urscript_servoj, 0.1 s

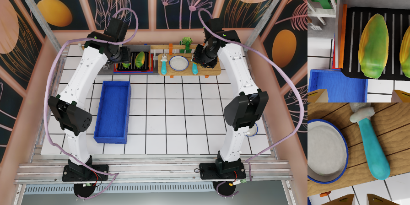R joints 10 111 119 -75 -7 36, 432 -205 232, 36 19 -91, -35 -88 -32, 10. L joints -25 112 127 -75 -13 -24, 433 144 274, 54 0 -84, 3 -100 2, 48. Camera -164 1 945, 48 0 -88, -1 -100 0
servoj([0.1746, 1.9314, 2.0778, -1.3045, -0.1268, 0.6276]) # right
rq_move(227) # right
servoj([-0.4396, 1.9569, 2.2165, -1.3030, -0.2269, -0.4154]) # left
rq_move(123) # left

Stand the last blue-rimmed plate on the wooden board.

servoj([0.1485, 1.8542, 1.9403, -1.3181, -0.0421, 0.5846]) # right
rq_move(179) # right
rq_move(121) # left
